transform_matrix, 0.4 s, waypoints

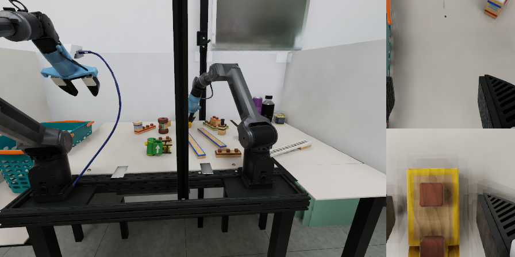R 522 -98 19, 28 30 -91, 73 -69 -1, 59. L 218 272 235, 66 -7 -75, -9 -100 1, 59. Camera -494 -54 318, 95 -8 -31, -9 -100 0
right matrix: 0.628 0.728 0.276 0.522 0.663 -0.686 0.300 -0.098 0.408 -0.005 -0.913 0.019; gripper: 0.059
left matrix: 0.744 -0.094 0.661 0.218 -0.064 -0.995 -0.070 0.272 0.665 0.009 -0.747 0.235; gripper: 0.059

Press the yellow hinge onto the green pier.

right matrix: 0.628 0.727 0.279 0.522 0.662 -0.687 0.299 -0.098 0.409 -0.003 -0.913 0.019; gripper: 0.020
left matrix: 0.744 -0.095 0.661 0.218 -0.065 -0.995 -0.070 0.272 0.665 0.010 -0.747 0.235; gripper: 0.060
